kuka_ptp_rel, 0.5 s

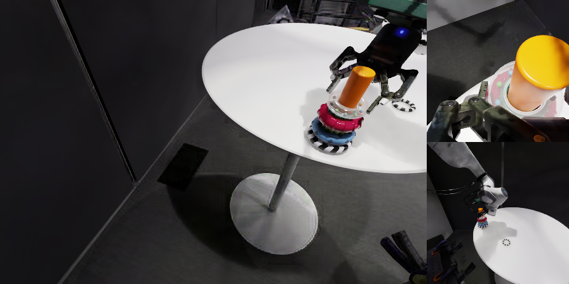R joints -12 26 7 -118 44 118 41, 523 97 117, -17 68 -71, 97 24 -1, 88. Camera 284 527 414, 62 -29 -73, -42 -91 1

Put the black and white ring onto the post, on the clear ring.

PTP_REL {A1 -2.65, A2 0.89, A3 -3.73, A4 4.51, A5 -2.86, A6 -6.00, A7 -1.12}
